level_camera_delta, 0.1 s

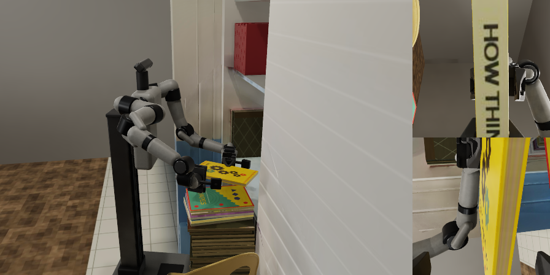R -10 674 1387, 36 20 91, -7 98 -18, 65. L 103 724 1568, -8 -13 -99, 8 -99 12, 15. Camera 883, 0 34 94, 100 0 0

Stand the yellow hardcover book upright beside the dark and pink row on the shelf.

R500500500500500500502 L501483497495500499485
